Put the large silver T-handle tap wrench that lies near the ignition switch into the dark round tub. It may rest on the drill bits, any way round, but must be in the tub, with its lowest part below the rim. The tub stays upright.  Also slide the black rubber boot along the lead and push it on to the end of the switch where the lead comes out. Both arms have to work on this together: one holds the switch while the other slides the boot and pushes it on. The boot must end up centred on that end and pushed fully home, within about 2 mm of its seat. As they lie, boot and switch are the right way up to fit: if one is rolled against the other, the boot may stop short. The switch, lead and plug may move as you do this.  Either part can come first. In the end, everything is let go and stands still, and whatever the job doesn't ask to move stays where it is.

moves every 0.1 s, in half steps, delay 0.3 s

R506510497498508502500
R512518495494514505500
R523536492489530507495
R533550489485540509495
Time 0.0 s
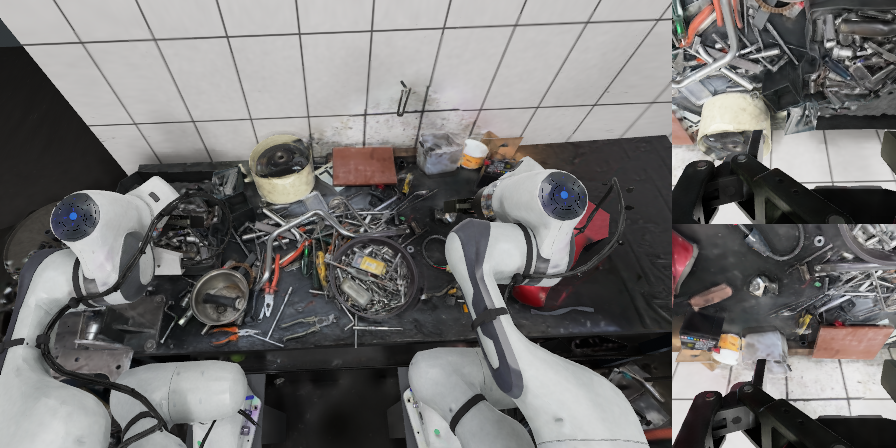C559 R572683363498586551400500496088e566644211 L402686354498588548400499498088e420643204

R541560488481548510492
R545564486479552512500
R543564486479554512493
R541562486477554514500
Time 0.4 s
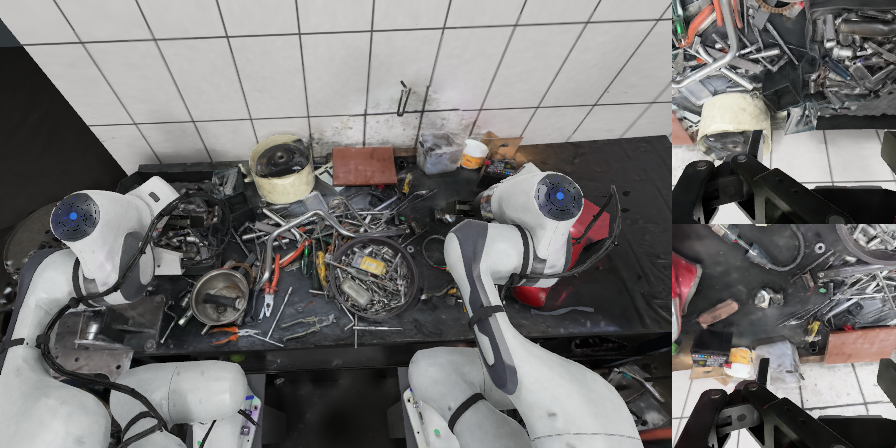C559 R575689362501588547401496511083e562642212 L402686354498588548400499498088e420643204

R539562487477552514493
R537562487479552516500
R535562487479552516494
R535562487479552516500
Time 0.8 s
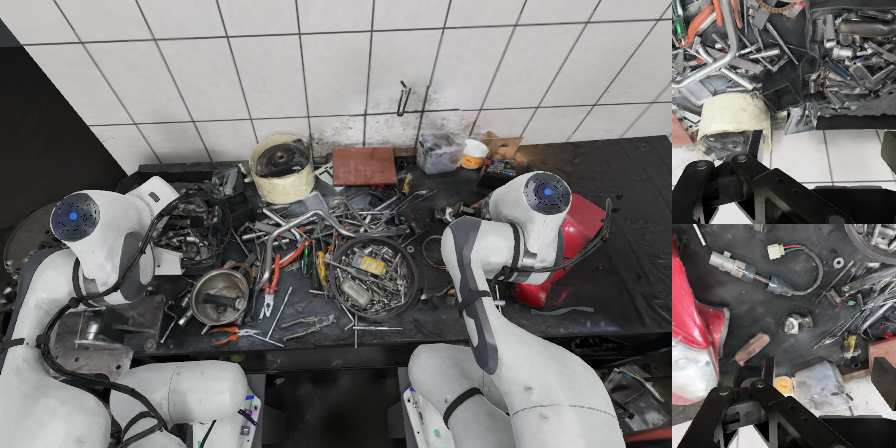C559 R582698359508593537407493537076e556638217 L402686354498588548400499498088e420643204

R535562487479554516494
R535562487479554516500
R535560487479554516493
R533558489479552516500
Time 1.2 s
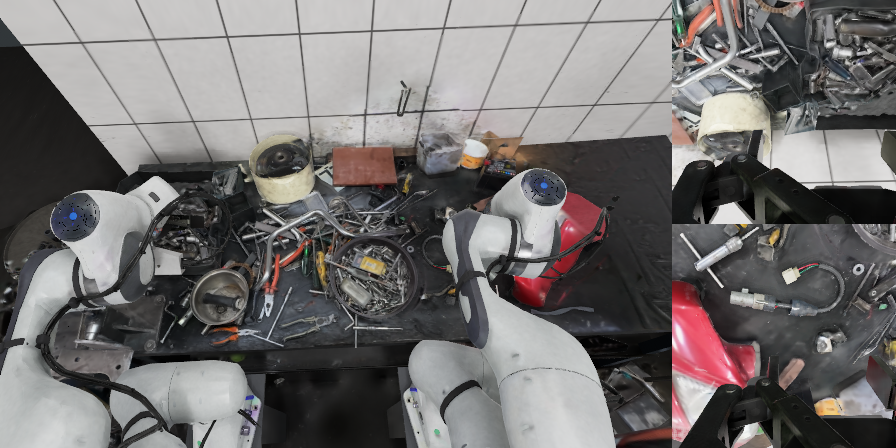C559 R587708357509596526420492560070e551632225 L402686354498588548400499498088e420643204

R533556491479552518493
R534556495479552518500
R536558495481554516493
R536560495481554516500
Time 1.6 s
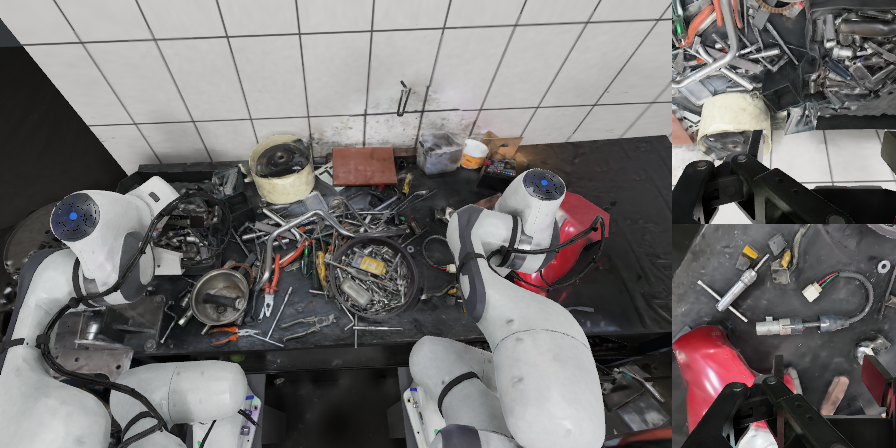C559 R593718354508599514439494579063e549627234 L402686354498588548400499498088e420643204

R538568493485554513500
R537574491489556511500
R537578487495554508500
R533576485497548506500
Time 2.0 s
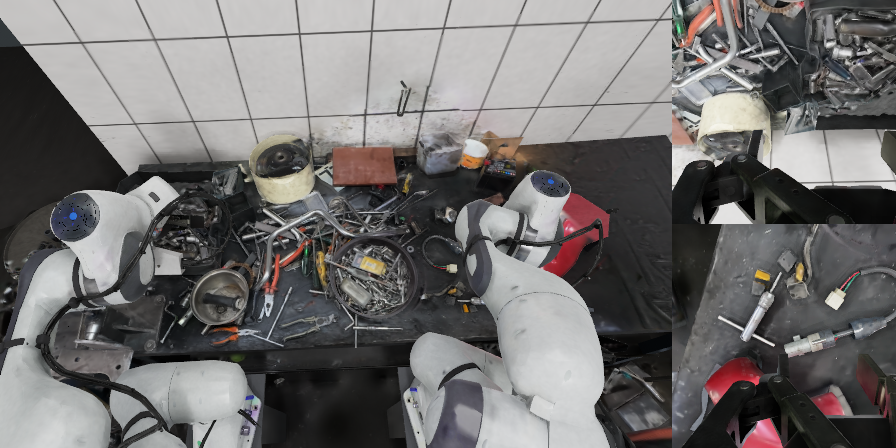C559 R598727350503600503462498592056e550622244 L402686354498588548400499498088e420643204

R526570482500542504500
R515546489500528502500
R511538491502524500500
R509530493502522500500
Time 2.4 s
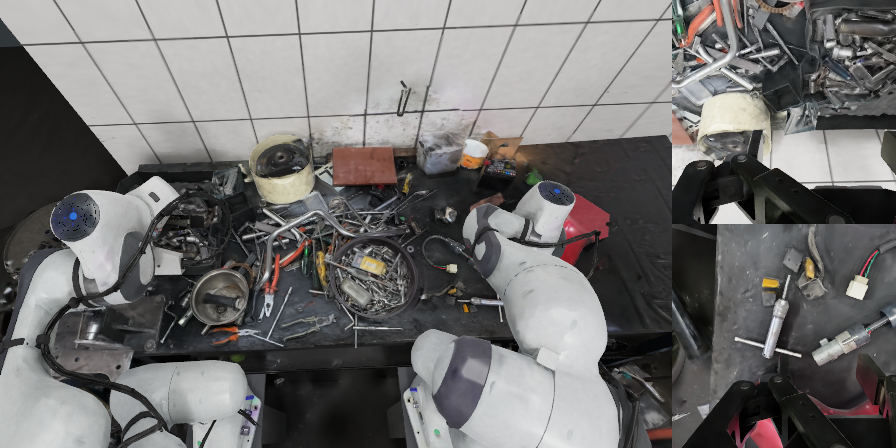C559 R603738347500600499485501599056e552619253 L402686354498588548400499498088e420643204

R509530493502522500500
R509530493502520500500
R508526495502518502500
R508524495502516502500
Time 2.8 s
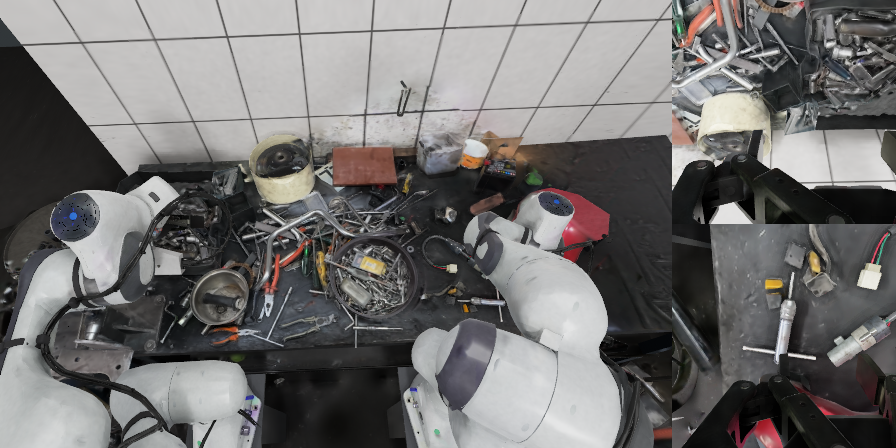C559 R605743346501600499494501600056e553618257 L402686354498588548400499498088e420643204

R508522497502514502500
R508522497502514500500
R508522497502514500500
R504516500502510500500
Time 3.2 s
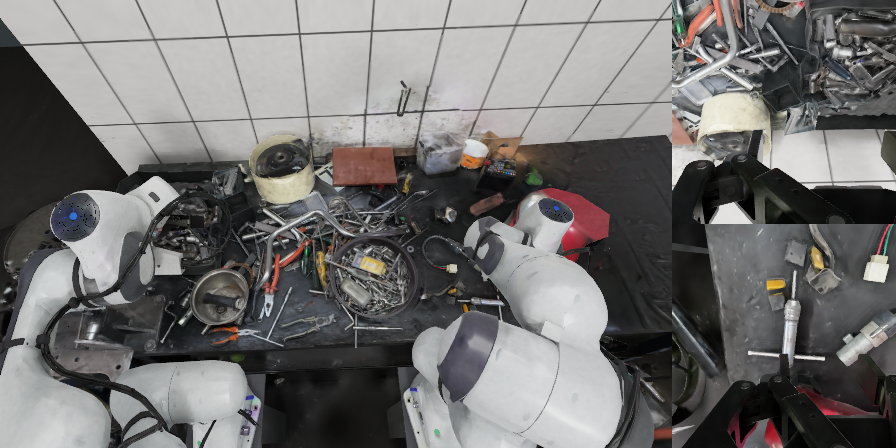C559 R606747344500600499501501600056e554617259 L402686354498588548400499498088e420643204

R504512500502508500500
R502506502502506500500
R502504502502506500500
R502504502502506500500
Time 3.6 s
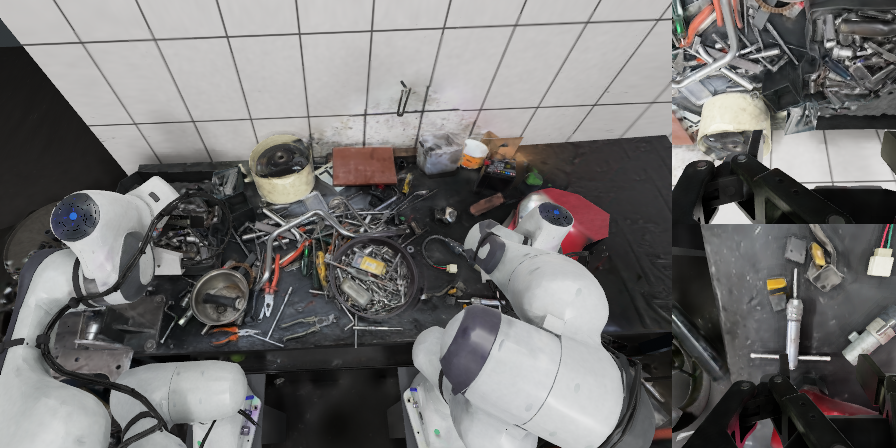C559 R607749344500600499504501600056e554617261 L402686354498588548400499498088e420643204

R502504502
R500504502
hold
hold
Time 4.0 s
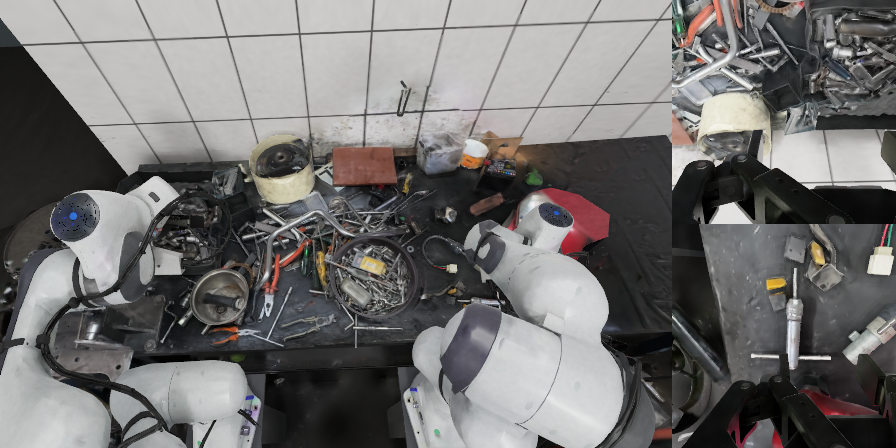C559 R607749344500600499505501600056e554617261 L402686354498588548400499498088e420643204

hold
hold
hold
R504514498
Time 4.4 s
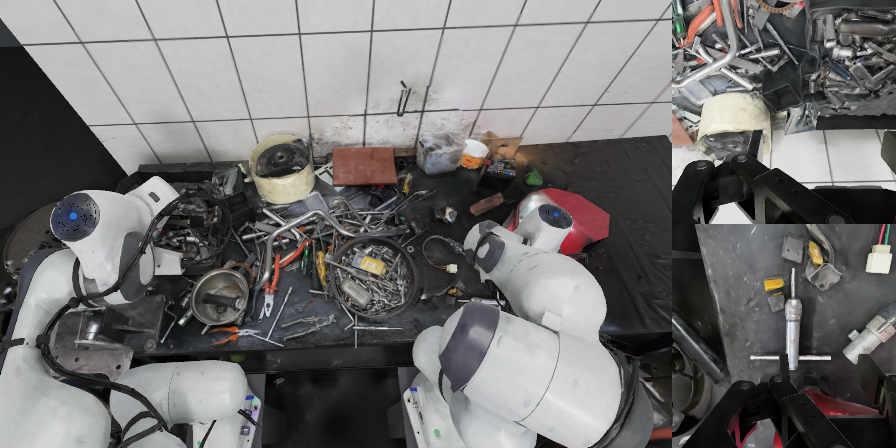C559 R607749344500600499507501600056e554617262 L402686354498588548400499498088e420643204

R505530493
R509558487
R512580481
R512576481
R514584479
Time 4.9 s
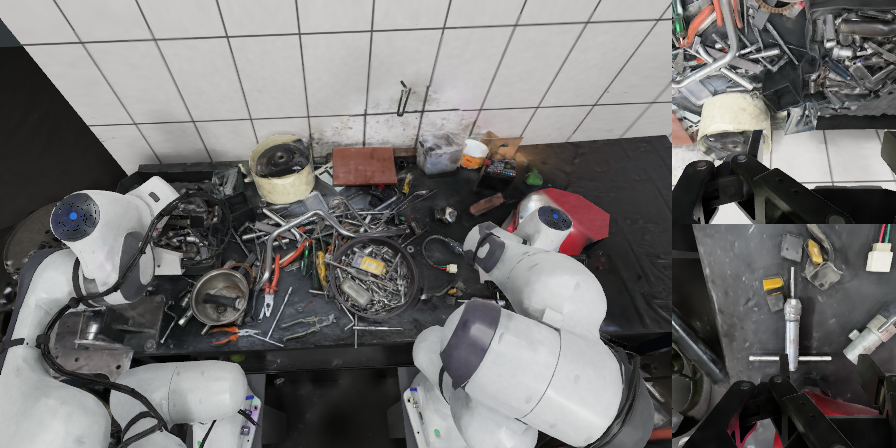C559 R607752343501600500507500600056e556617264 L402686354498588548400499498088e420643204

R516584480
R517568482498494502500
R515566485498492502500
R513560491498492500500
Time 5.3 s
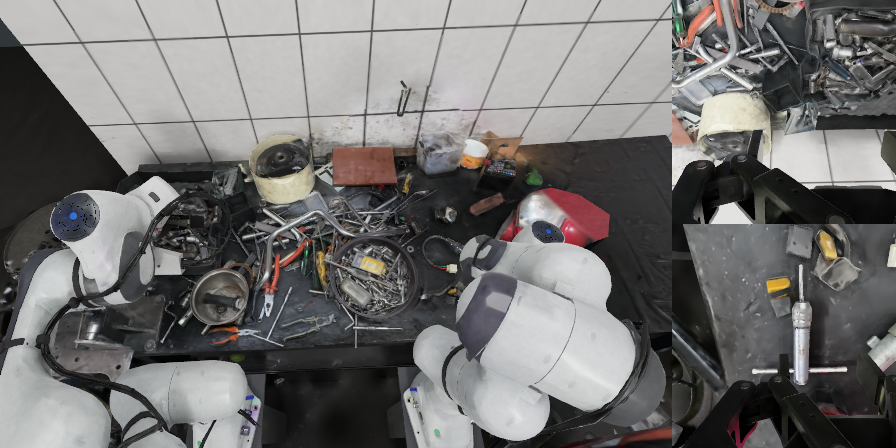C559 R608764341501600501510499600056e562616273 L402686354498588548400499498088e420643204

R511548493498492500500
R508542495498492500500
R510536497498492500500
R512530499500492498500
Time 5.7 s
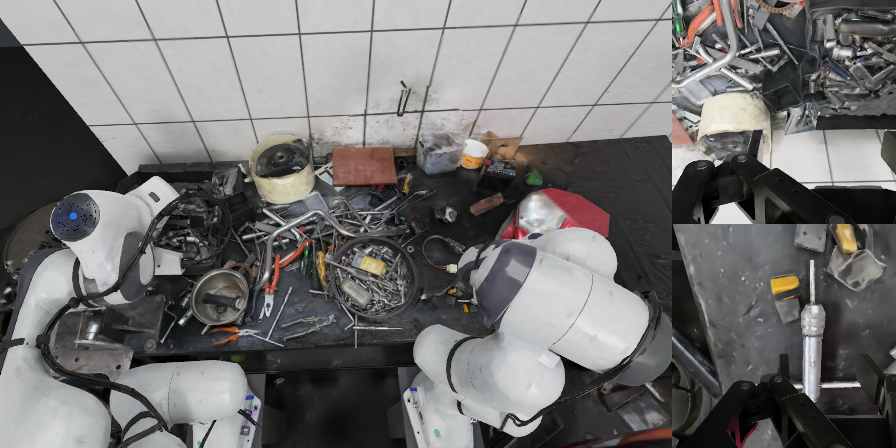C559 R609773339500600500510500599056e570617283 L402686354498588548400499498088e420643204

R512524501500492498500
R512522501498492498500
R512520501498492500500
R512514501498494500500
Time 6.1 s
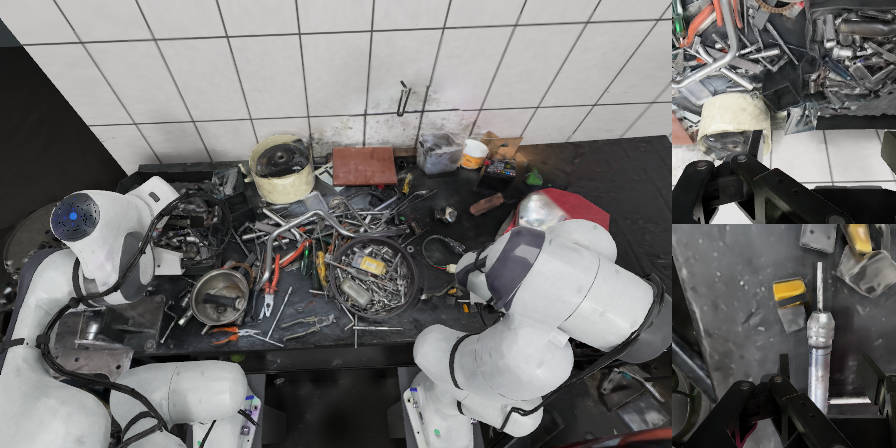C559 R609778339500600501510499599056e574618289 L402686354498588548400499498088e420643204

R512514503498494498500
R512516503500494498500
R510514501
R508510501
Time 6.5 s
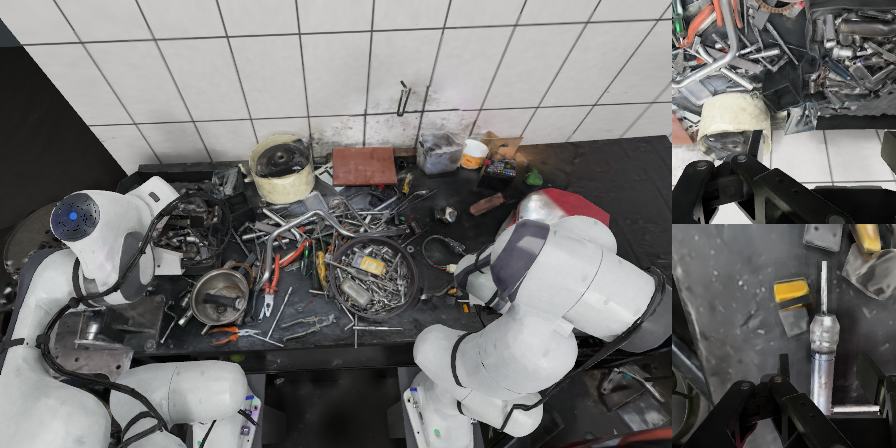C559 R609781339499600500509500600056e577619292 L402686354498588548400499498088e420643204

R508506501
R510502501
R510500503
R510498501
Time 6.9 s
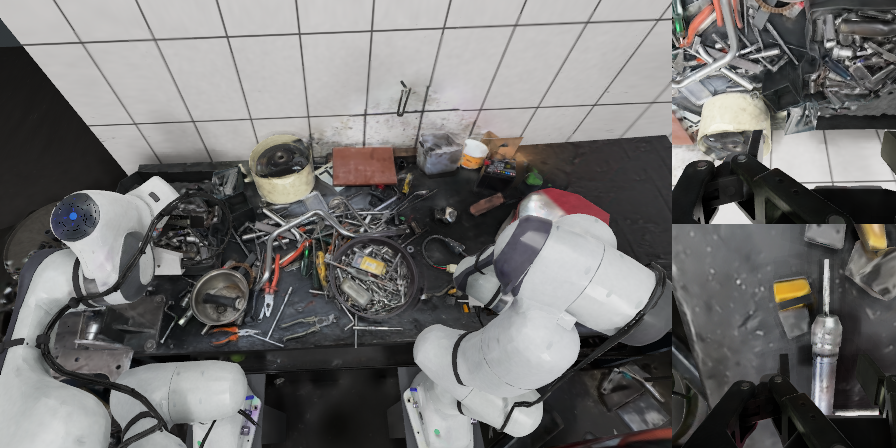C559 R609783339500600501509499600056e579620293 L402686354498588548400499498088e420643204

R508500501
hold
hold
hold
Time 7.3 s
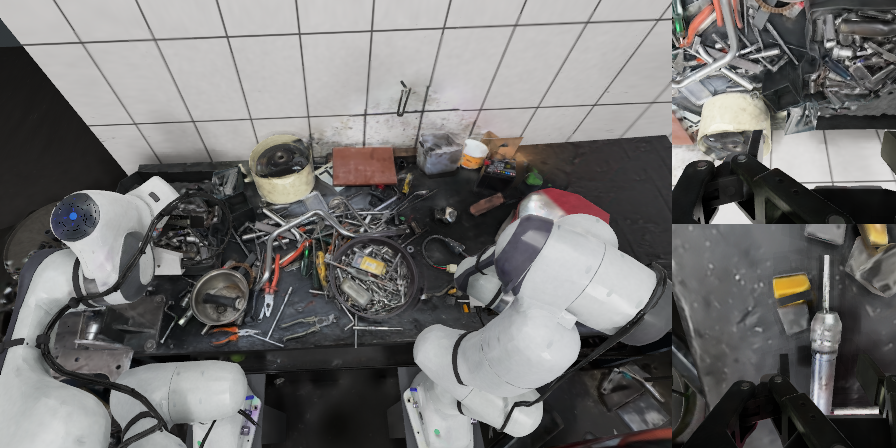C559 R610782339500600501507499600056e579620294 L402686354498588548400499498088e420643204

hold
hold
hold
hold
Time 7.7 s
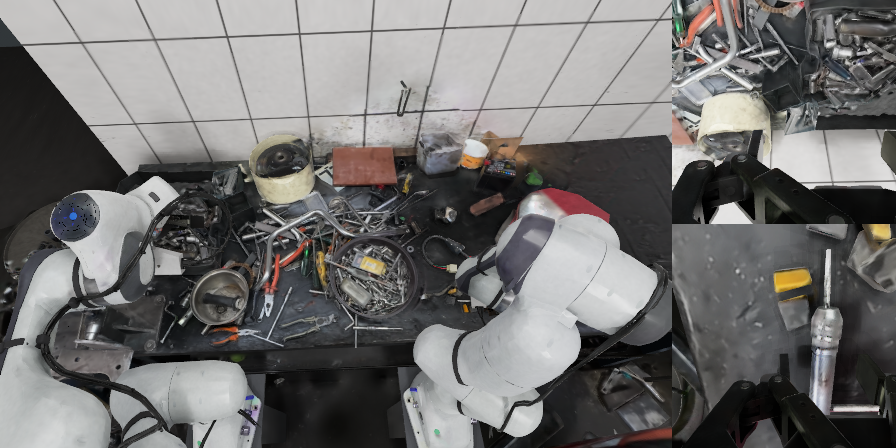C559 R611783339501600500507500600056e579620294 L402686354498588548400499498088e420643204

hold
hold
hold
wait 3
R500498498498500500460
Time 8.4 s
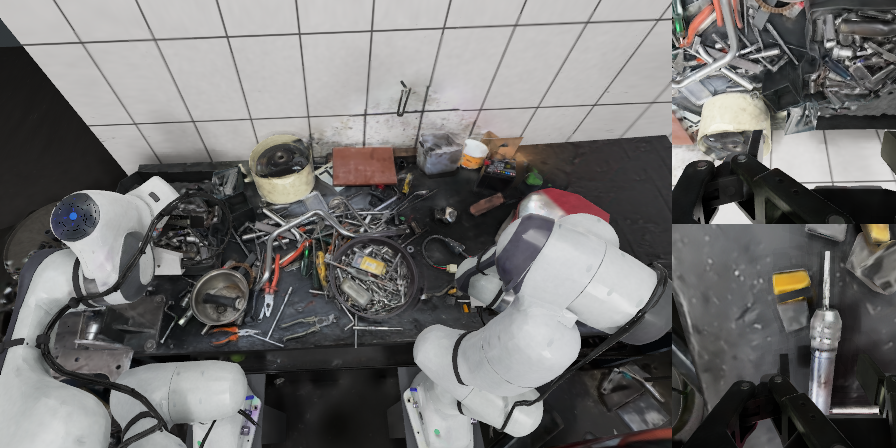C559 R610783339500600500507500600056e579620294 L402686354498588548400499498088e420643204

R500498498498500500460
R500498500500500500460
R500498500500500500460
R500498500500500500477
R500498500500500500481
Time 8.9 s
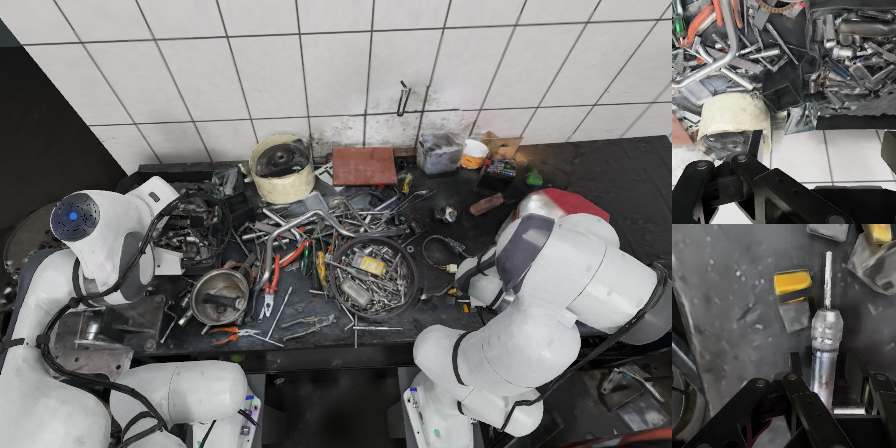C559 R610783339500600500507500600023e579620294 L402686354498588548400499498088e420643204

R500498500500500500481
R500498500500500500481
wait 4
R498488500
R496476500
R492452503
R488430505
R464406525
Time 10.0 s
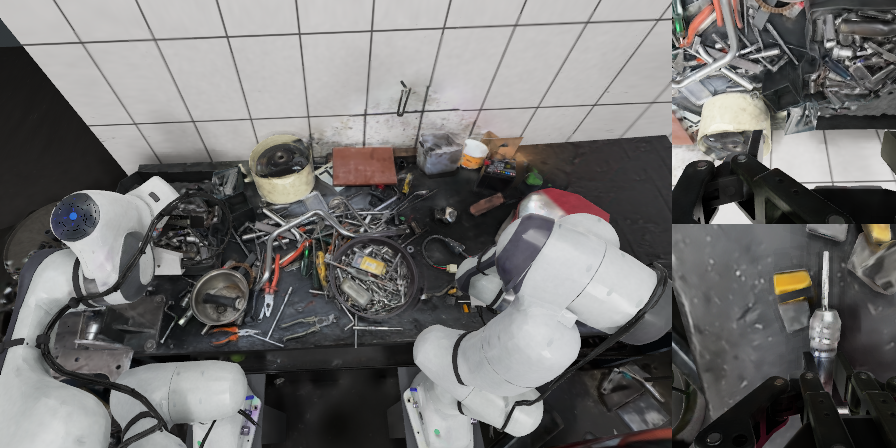C559 R610783339500600499507501600019e578620293 L402686354498588548400499498088e420643204

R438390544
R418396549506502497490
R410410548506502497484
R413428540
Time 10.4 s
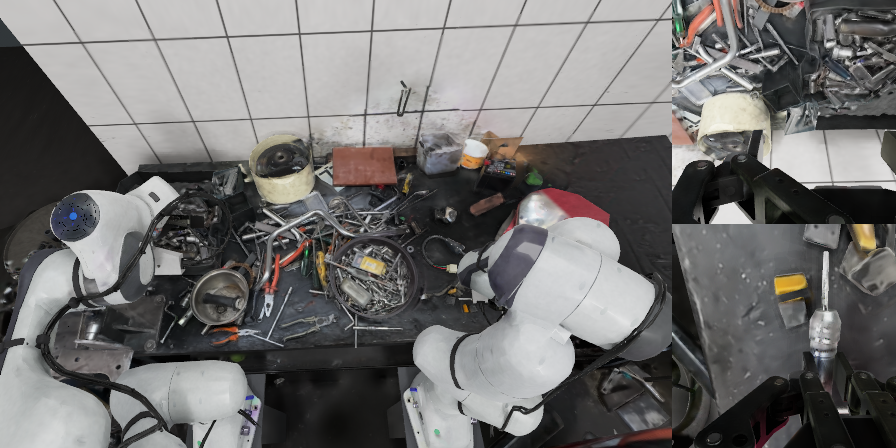C559 R608774341499600497506503600016e572618285 L402686354498588548400499498088e420643204

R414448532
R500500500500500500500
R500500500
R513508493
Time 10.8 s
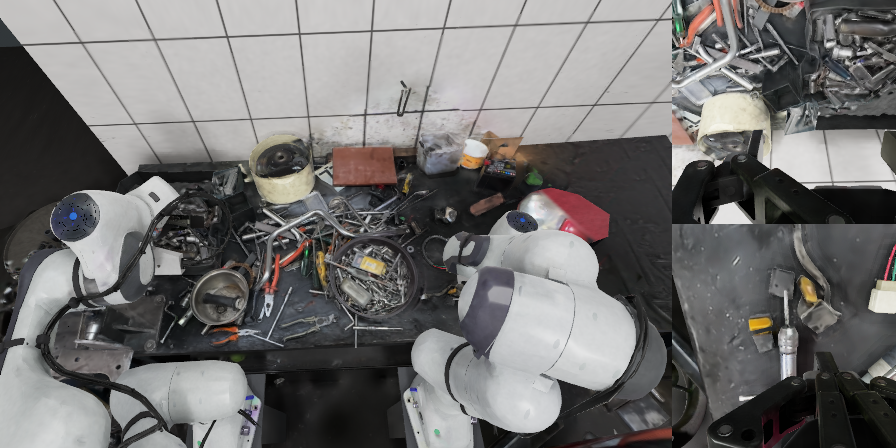C559 R595762349501600498506501600000e562616274 L402686354498588548400499498088e420643204

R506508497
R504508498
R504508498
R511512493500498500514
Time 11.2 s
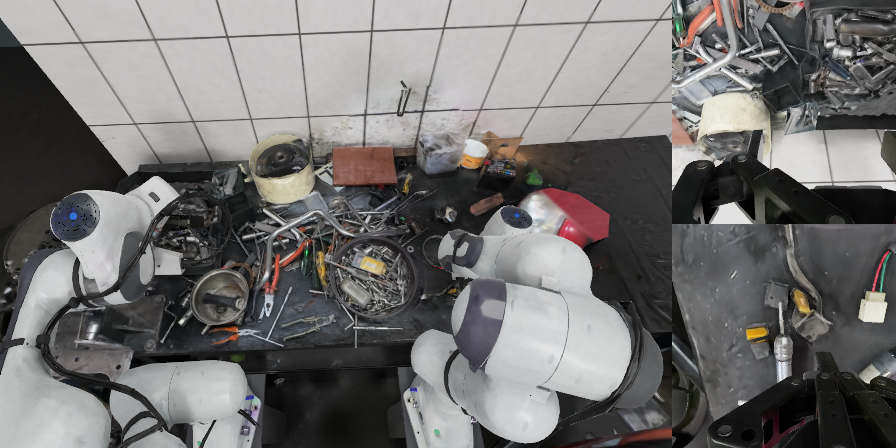C559 R594761349501600499507501600000e560616272 L402686354498588548400499498088e420643204

R517516488500496500507
R532528479500496502523
R544538472502494502511
R555546467502494502532
R559550465504494500520
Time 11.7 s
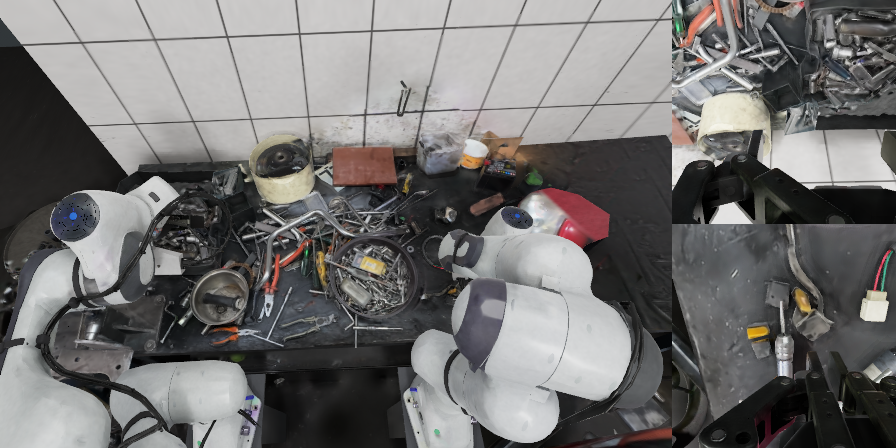C559 R595761348501600498506502600008e561616272 L402686354498588548400499498088e420643204

R555554467502494500532
R550556472502494500520
R536562479502494500515
R527564486
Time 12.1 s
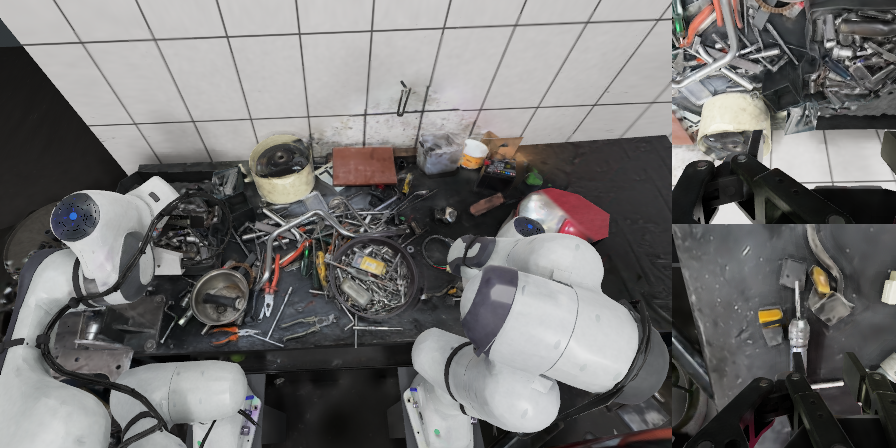C559 R602766344499600499505501600040e564616276 L402686354498588548400499498088e420643204

R517554490
R514552495
R512544499
R512540501
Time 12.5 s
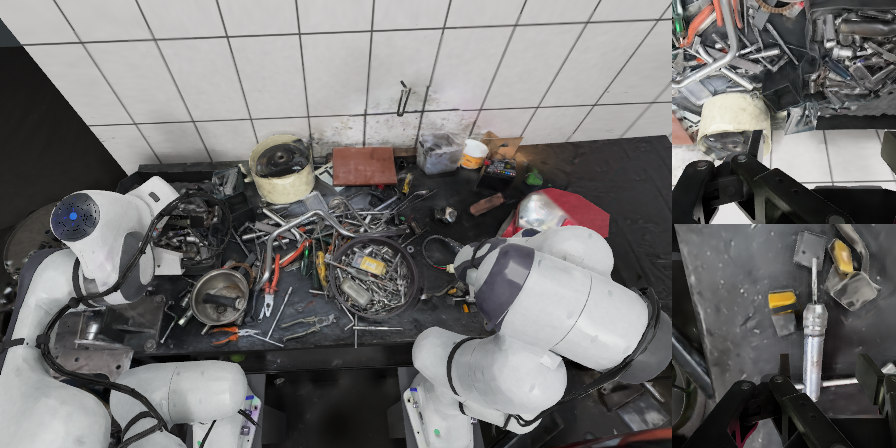C559 R606773341499600499504501600055e570617283 L402686354498588548400499498088e420643204

R514534501
R514532503
R514530503
R514524503
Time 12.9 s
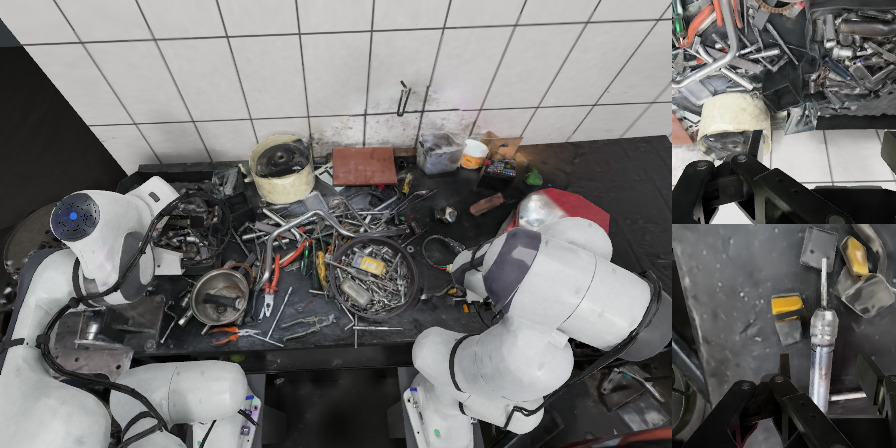C559 R605778340498600499504501600055e573618289 L402686354498588548400499498088e420643204

R514524503
R514526503
R512522503
R512518503
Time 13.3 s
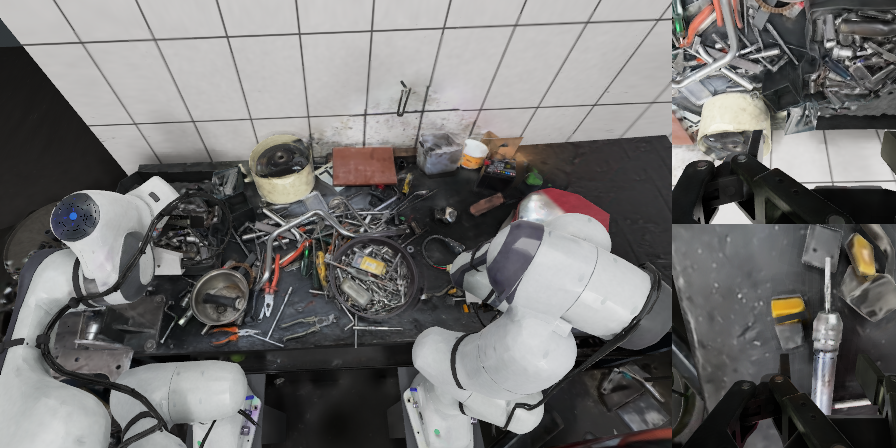C559 R605781340498600498504502600055e576619292 L402686354498588548400499498088e420643204

R512514503
R512512503
R512510503
R512510503
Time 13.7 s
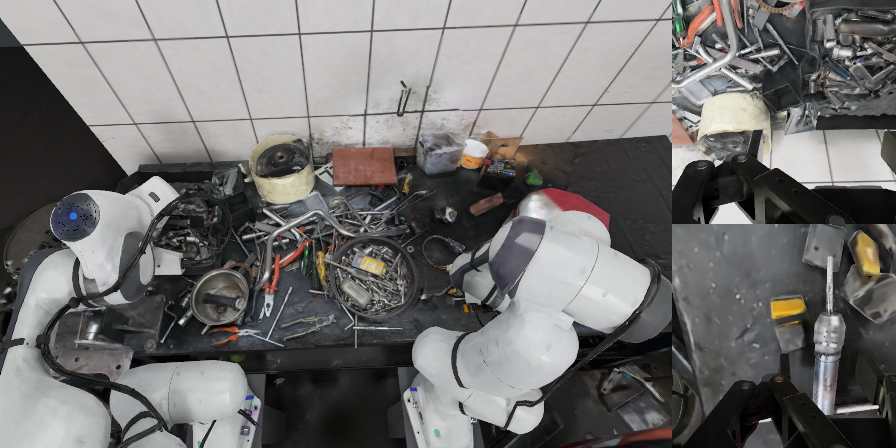C559 R605782340498600498504502600055e577620294 L402686354498588548400499498088e420643204

R510510501
R508508499
R504504500
hold
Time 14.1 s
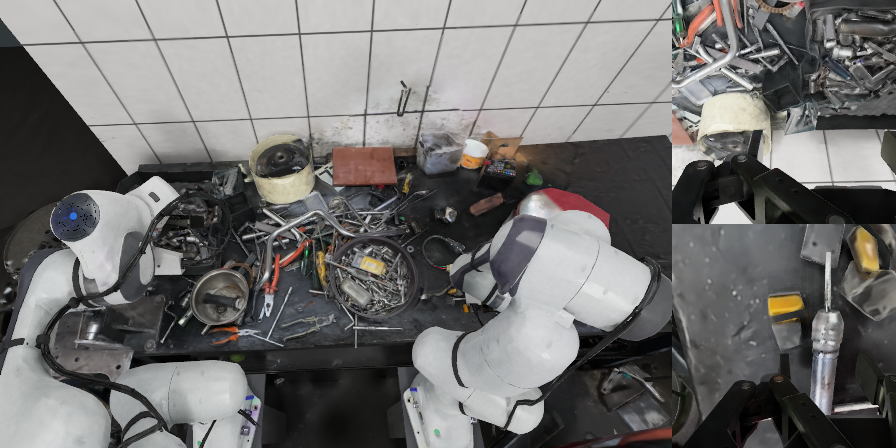C559 R606783341499600499503501600055e578620295 L402686354498588548400499498088e420643204

hold
hold
hold
hold
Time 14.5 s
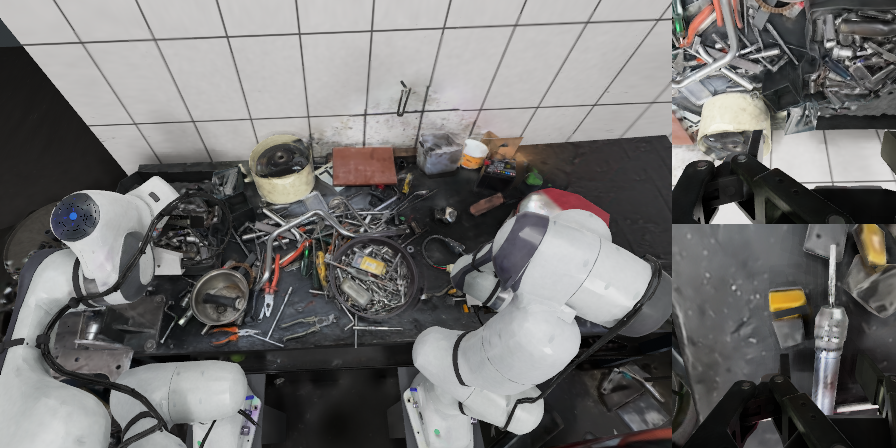C559 R607784341499600499503501600055e579621296 L402686354498588548400499498088e420643204

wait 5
R498494500500500500490
R498488500500500500490
R498488500500500500460
R498490500500500500460
R498490498500500500460
R496492498500500500471
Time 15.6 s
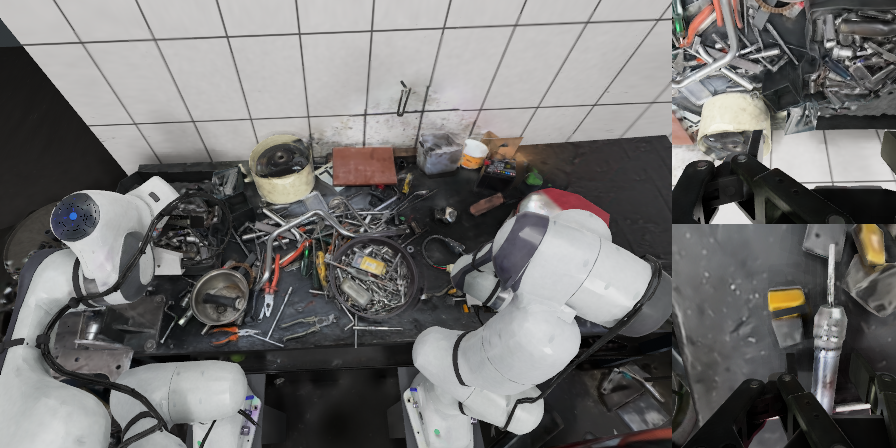C559 R607784341499600500503500600045e579621296 L402686354498588548400499498088e420643204

R496492496500500500479
R496492496500500500479
R496492496500500500479
R496492496
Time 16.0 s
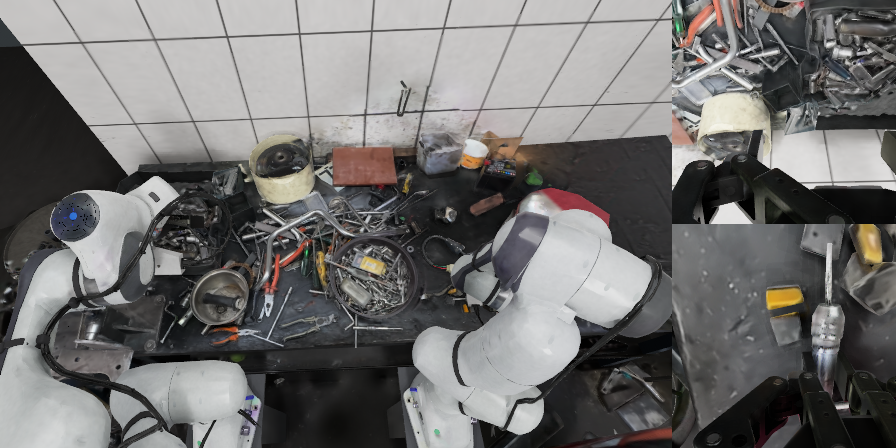C559 R607783341500600500503500600021e579621296 L402686354498588548400499498088e420643204

R496494496
R496494496
R498498498
R496488500
R496480500
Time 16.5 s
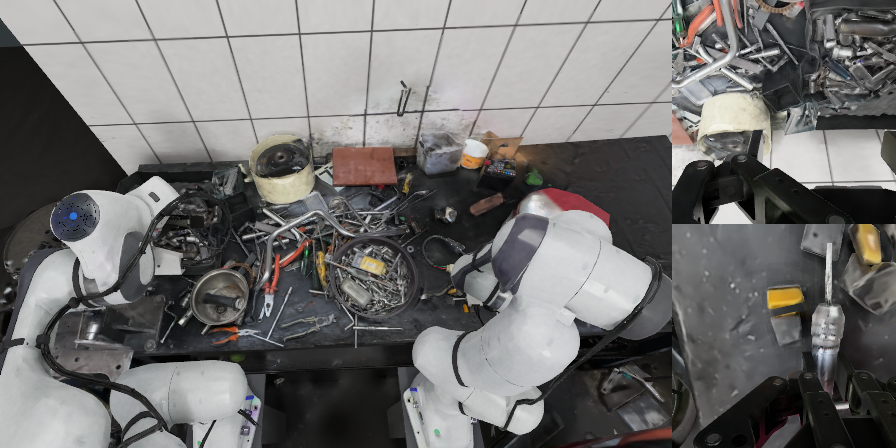C559 R607783341500600500503500600021e578620295 L402686354498588548400499498088e420643204

R494460503
R490440505
R466420521
R441406539
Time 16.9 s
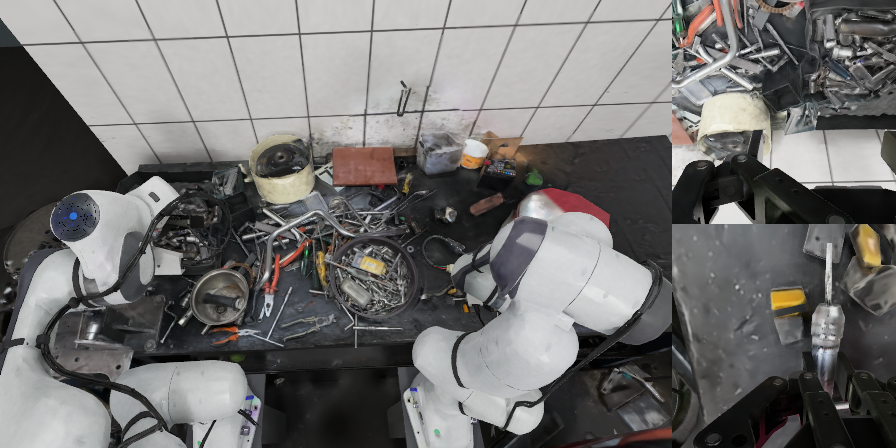C559 R607781340499600499502501600021e575619291 L402686354498588548400499498088e420643204

R414404554
R395406561504504500490
R394426555504506500490
R400444551504506502490
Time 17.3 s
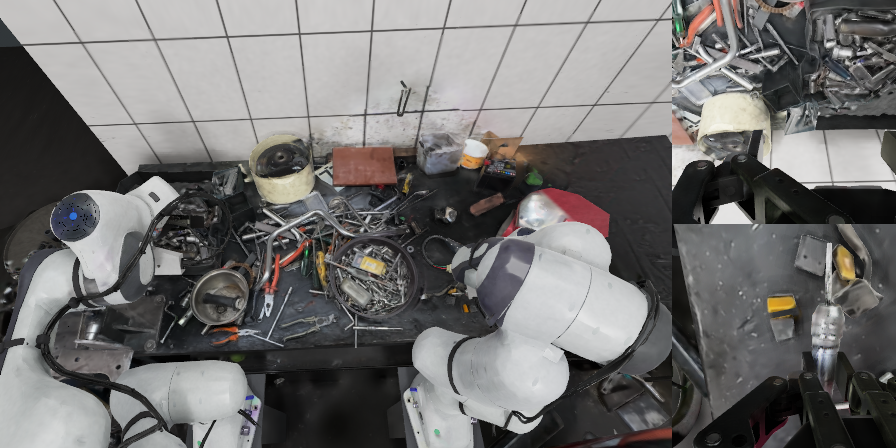C559 R601769344500600498500502600021e567616280 L402686354498588548400499498088e420643204

R408460546502506502490
R407470542502504504490
R405474540
R405474542503502506490
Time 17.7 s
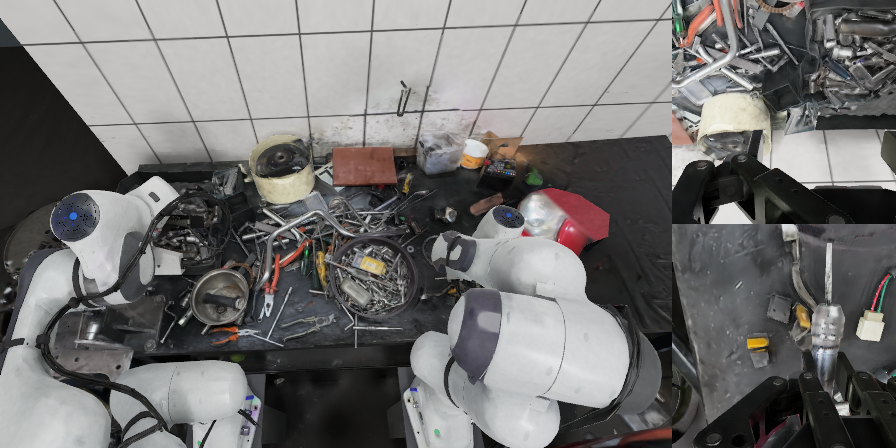C559 R586759350502600499500501600021e558616268 L402686354498588548400499498088e420643204

R401474537503496506490
R396476531503492506490
R398480525502490504490
R395484515500486504490
